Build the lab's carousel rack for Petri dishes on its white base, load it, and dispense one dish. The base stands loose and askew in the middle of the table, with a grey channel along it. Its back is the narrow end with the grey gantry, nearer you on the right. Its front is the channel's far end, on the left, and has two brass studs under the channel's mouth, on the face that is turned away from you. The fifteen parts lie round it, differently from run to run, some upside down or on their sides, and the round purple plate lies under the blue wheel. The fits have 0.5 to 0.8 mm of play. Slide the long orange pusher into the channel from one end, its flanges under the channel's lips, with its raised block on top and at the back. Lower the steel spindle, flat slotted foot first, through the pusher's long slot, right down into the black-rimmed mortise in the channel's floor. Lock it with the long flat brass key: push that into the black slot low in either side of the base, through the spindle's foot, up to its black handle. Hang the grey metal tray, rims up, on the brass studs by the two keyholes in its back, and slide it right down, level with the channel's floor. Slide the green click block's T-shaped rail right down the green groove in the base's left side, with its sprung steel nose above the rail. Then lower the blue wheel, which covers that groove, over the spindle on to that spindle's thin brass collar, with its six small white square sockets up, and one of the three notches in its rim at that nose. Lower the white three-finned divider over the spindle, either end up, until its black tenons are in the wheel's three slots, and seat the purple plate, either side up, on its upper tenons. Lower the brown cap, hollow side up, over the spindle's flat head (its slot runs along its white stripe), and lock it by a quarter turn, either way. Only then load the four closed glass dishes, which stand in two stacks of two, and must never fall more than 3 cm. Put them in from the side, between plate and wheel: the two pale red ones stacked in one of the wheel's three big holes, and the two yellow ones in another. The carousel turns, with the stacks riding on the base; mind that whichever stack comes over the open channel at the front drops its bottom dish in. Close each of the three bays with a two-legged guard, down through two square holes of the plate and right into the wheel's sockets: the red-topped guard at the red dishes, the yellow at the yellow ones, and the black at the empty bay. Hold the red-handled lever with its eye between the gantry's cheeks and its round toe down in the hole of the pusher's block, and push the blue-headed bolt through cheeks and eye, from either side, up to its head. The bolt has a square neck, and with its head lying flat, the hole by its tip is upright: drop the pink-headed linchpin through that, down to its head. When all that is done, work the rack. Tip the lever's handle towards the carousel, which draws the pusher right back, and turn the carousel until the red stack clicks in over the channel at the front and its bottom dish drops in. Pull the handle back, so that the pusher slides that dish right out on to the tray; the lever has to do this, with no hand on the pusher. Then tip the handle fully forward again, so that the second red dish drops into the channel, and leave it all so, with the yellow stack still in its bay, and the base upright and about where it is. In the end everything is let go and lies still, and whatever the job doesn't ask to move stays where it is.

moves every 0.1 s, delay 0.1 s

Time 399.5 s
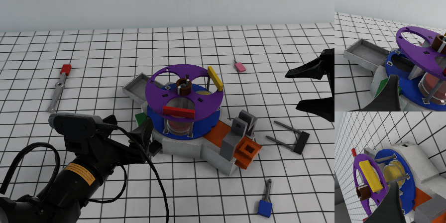C550 R558606354432555549542583464070 L480605335541520589589469466073

R517510496483517509505
R518511495482517509500
R518513493482517509505
R517515492482517509500
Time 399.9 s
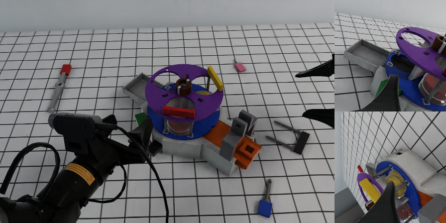C550 R564608354436558551522577440076 L480605335541520589589469467073

R516516491481516509505
R516516490481516509500
R517518490481516509500
R516519489480516510500
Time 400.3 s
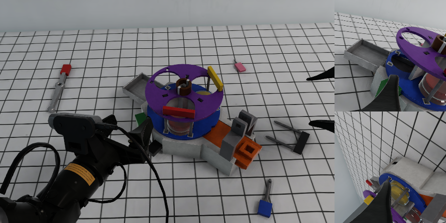C550 R568611352439561551505567426081 L480605335540520589589469467073

R515520488480515510500
R514520487480515510500
R512520486480515510500
R511519485480515511500
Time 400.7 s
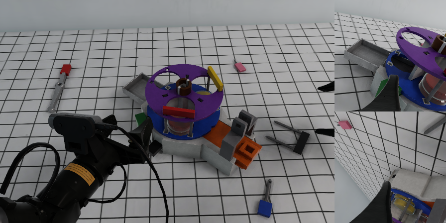C550 R574617349442566549482548414081 L480605335540520589589469467073

R510519484480514511500
R509520484480514511500
R508520484479514511500
R506520485480514511500
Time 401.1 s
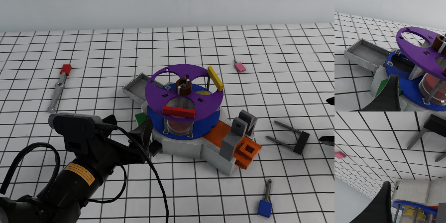C550 R578622346443569545463527411081 L480605335540520589589469467073

R503515487485510508500
R501515489487508507500
R500514490489507506500
R500514491489507506500
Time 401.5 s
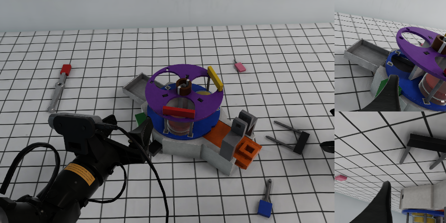C550 R580626344443571542452512413081 L480605335540520589589469467073

R500511492492505504500
R498510495494503503500
R497511496495502502500
R496512497495503502500
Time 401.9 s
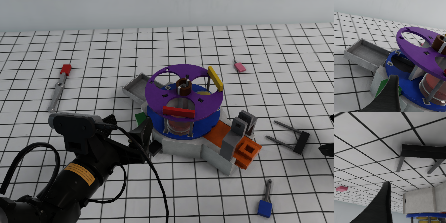C550 R580628342443572540448505415081 L480605335540520589589469467073

R495512497495503502500
R495510498496503502500
R496507498497502501500
R497505498
